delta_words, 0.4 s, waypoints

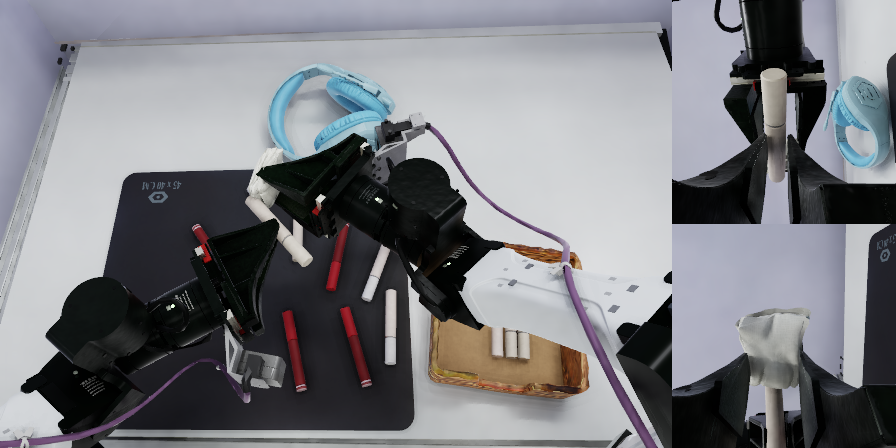R -93 518 316, -79 6 61, 4 100 -5, 37. L -90 516 244, 88 1 48, -1 100 -1, 14. Camera 737, -4 89 45, 100 4 0

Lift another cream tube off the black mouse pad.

R left 1 down 1 near 3 tipaway 0 close 37 L left 1 down 2 away 2 tipaway 0 close 14
